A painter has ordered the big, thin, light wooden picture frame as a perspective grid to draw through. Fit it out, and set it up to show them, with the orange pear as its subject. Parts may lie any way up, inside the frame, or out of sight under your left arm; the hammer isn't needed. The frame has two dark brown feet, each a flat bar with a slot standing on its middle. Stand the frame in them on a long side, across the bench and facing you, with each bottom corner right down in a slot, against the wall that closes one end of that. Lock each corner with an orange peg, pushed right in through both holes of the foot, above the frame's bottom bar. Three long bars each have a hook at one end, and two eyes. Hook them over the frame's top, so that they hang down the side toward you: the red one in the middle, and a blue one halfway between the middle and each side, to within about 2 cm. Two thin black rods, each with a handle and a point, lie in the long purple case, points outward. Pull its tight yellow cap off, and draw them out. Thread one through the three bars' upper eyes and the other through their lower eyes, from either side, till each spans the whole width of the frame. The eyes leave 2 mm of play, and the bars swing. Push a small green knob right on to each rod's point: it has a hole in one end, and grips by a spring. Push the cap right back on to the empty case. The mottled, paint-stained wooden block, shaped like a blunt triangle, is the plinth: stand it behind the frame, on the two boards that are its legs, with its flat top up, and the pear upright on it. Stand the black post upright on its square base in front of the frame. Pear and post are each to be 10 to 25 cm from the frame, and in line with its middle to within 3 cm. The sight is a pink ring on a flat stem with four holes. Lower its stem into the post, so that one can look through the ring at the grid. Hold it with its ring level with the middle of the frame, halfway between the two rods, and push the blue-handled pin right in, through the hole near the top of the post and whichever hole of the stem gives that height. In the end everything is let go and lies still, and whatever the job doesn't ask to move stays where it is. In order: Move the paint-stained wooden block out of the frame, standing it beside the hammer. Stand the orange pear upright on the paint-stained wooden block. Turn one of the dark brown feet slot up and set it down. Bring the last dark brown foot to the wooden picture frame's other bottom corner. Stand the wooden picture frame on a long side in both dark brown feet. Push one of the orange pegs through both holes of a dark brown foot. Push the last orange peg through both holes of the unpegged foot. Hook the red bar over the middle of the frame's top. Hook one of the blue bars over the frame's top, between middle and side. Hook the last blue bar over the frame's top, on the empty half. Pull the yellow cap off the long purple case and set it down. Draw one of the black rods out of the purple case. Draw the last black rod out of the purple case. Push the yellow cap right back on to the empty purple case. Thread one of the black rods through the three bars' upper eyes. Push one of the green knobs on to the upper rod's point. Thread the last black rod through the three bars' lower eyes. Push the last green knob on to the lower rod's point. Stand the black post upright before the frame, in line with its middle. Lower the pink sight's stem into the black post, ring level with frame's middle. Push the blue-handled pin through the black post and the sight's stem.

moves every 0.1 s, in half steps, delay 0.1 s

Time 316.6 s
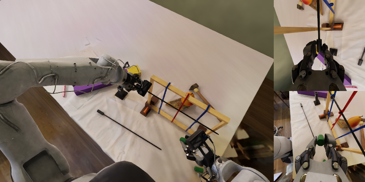C560 R550664289449554567581505558023e590624169 L504667357555581519449551431015e412578304

R580496476487518561490 L515500490
R582500480489518560490 L505500497
R585508485486518559490
R583512486486518559490
R586516491486518559490e504540512
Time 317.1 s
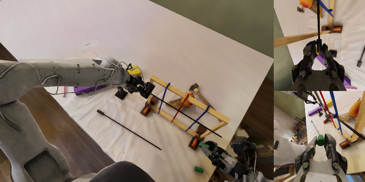C560 R571662283435525572569559542023e590631165 L506667355555581519449551431015e414577304

R587520493487516561490e505546518
R586518496489516560490
R585520498488516558490
R577516505488514556490
R572518508488514551490
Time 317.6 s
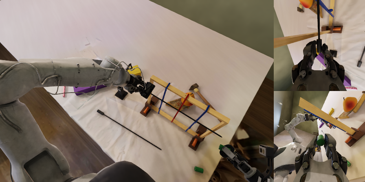C560 R592664283439498579531591526023e591639170 L506667355555581519449551431015e414577304

R545514522493510533490
R523510535497506520490
R501502536498500510490
R495502525
R495500512e498512505
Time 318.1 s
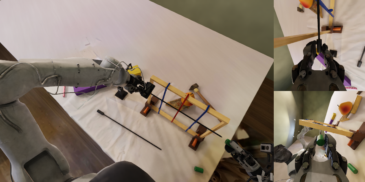C560 R598666289444491582515597521023e591644177 L506667355555581519449551431015e414577304

R498500505e499512498
hold
hold
hold
hold
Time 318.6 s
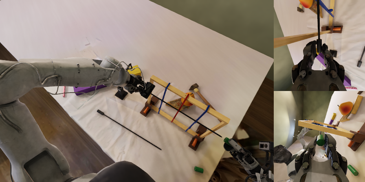C560 R597666290444491582515597521023e591645178 L506667355555581519449551431015e414577304

R495498503
R489498506
R489496506501500502490
R491496505
R496498502
hold
